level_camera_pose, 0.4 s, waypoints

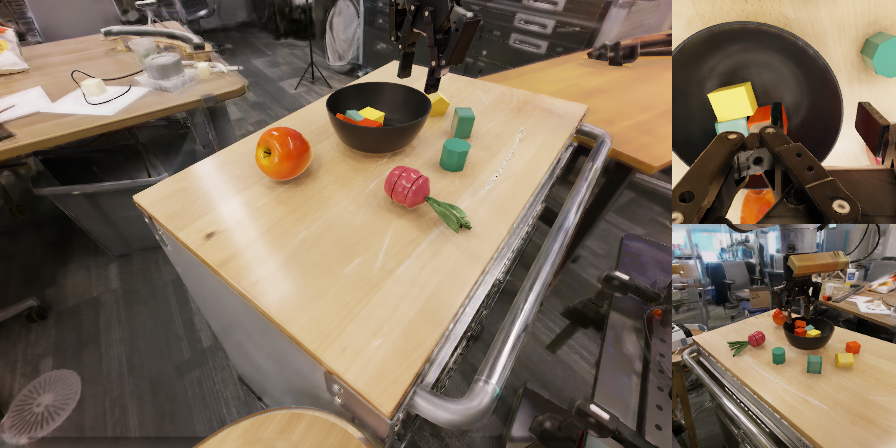R 112 186 483, -4 100 2, 50 4 -87, 56. Camera 299, -2 70 71, 100 3 0
R528547371496600502550504413056

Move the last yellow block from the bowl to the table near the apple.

R515555383498600502564502424056
